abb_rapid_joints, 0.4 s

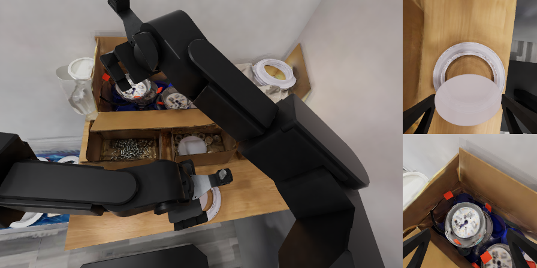R joints -71 31 59 -90 -67 -13 69, 577 -86 213, 53 41 -74, 62 -78 1, 97. L joints 74 4 -97 95 75 17 -64, 317 -196 53, 4 -36 -93, -99 -12 0, 83. Camera 237 -144 503, 47 -19 -86, -14 -98 14
T_ROB_R: MoveAbsJ [-70.6,30.8,58.9,-90.3,-67.3,-12.9,68.7], vmax, fine, tool0;
T_ROB_R: g_MoveTo 96.9;
T_ROB_L: MoveAbsJ [74.1,3.8,-97.0,95.2,75.1,17.1,-64.0], vmax, fine, tool0;
T_ROB_L: g_MoveTo 83.2;

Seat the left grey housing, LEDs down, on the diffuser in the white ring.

T_ROB_R: g_MoveTo 97.7;
T_ROB_L: MoveAbsJ [73.4,6.9,-97.2,90.9,74.9,16.1,-63.4], vmax, fine, tool0;
T_ROB_L: g_MoveTo 79.1;
